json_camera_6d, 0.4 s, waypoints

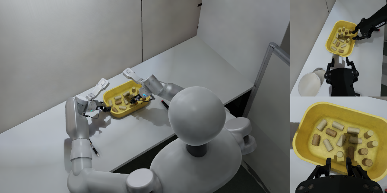R -57 16 1960, -38 27 88, 65 -60 47, 30. L -206 48 1907, 36 2 93, 83 46 -33, 49. Camera 1695, 0 -59 -81
{"right": {"position": [-0.057, 0.016, 1.960], "rotation": [-0.656, -0.753, -0.053, 0.650, -0.599, 0.468], "gripper": 0.030}, "left": {"position": [-0.206, 0.048, 1.907], "rotation": [0.430, -0.890, -0.150, 0.828, 0.455, -0.329], "gripper": 0.049}}

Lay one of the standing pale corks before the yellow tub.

{"right": {"position": [-0.065, 0.012, 1.968], "rotation": [-0.702, -0.704, 0.108, 0.673, -0.606, 0.424], "gripper": 0.029}, "left": {"position": [-0.207, 0.048, 1.907], "rotation": [0.430, -0.891, -0.149, 0.828, 0.454, -0.329], "gripper": 0.048}}
